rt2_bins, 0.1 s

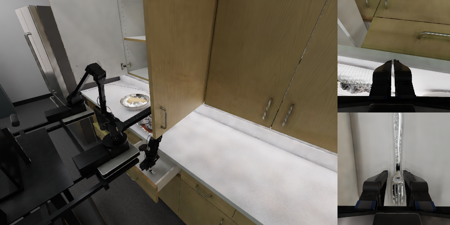R 182 -290 -132, -1 33 -94, 100 1 -1, 29. L 237 81 14, 53 -16 -84, 1 98 -18, 3. Camera -228 -897 780, 61 59 -52, 70 -72 0

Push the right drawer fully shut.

0 127 129 140 128 128 129 137 128 128 128 128 128 128 185
